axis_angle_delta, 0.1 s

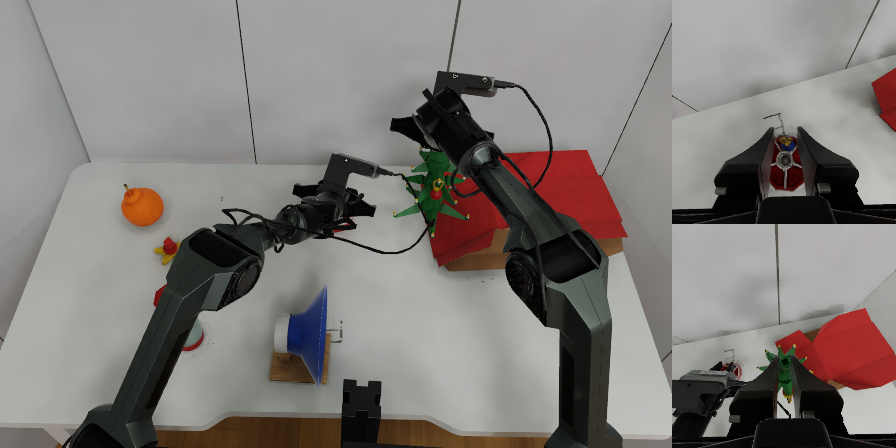R 519 -159 263, 62 -16 -77, -22 -98 2, 13. L 565 15 61, 77 -16 -61, -27 -96 -10, 28. Camera -235 9 980, 62 1 -79, 2 -100 0

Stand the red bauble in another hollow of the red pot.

right gripper: 0.0
left position: -0.5 0.2 3.0; rotation: -0.94 -0.07 -0.33 2.3
